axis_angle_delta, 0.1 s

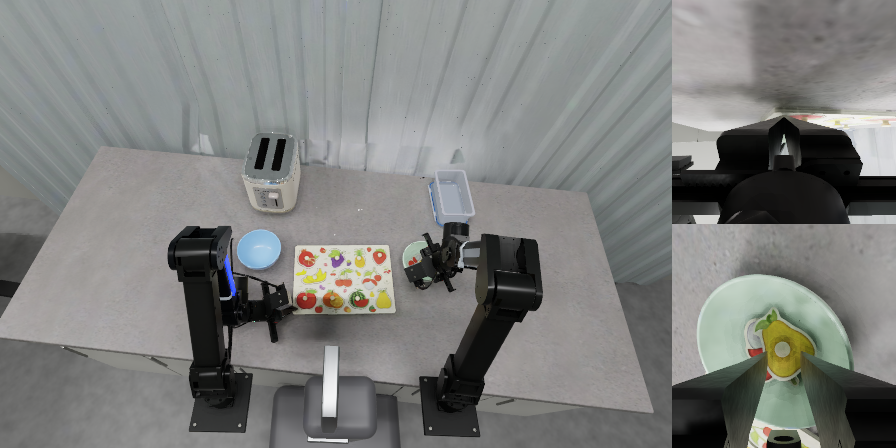R 361 -267 51, 34 12 -93, -84 -40 -36, 25. L 226 123 16, 23 -80 -56, 96 27 1, 0. Camera -104 19 1037, 52 -1 -86, 2 -100 2

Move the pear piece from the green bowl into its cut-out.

right position: 0.5 0.0 -0.4; rotation: -0.47 -0.83 0.31 3.2; gripper: 2.4
left position: -0.1 0.7 -1.0; rotation: 0.88 0.38 0.28 3.9
